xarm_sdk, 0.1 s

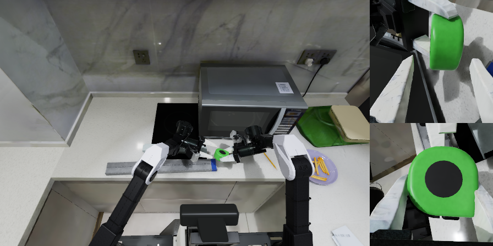R 389 -127 96, 2 89 -45, 85 -25 -46, 66. L 405 -79 104, -24 -95 -22, -40 30 -87, 60. Camera -62 58 885, 64 -1 -77, -1 -100 0
right.set_servo_cartesian([388.8, -127.5, 96.2, -134.3, -49.8, 35.7])
right.set_gripper_position(552)
left.set_servo_cartesian([404.7, -78.7, 103.9, -104.0, -26.4, 172.3])
left.set_gripper_position(504)

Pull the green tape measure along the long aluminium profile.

right.set_servo_cartesian([388.7, -127.4, 96.2, -134.4, -49.8, 35.7])
right.set_gripper_position(209)
left.set_servo_cartesian([399.7, -100.0, 98.8, -104.1, -26.1, 172.5])
left.set_gripper_position(501)
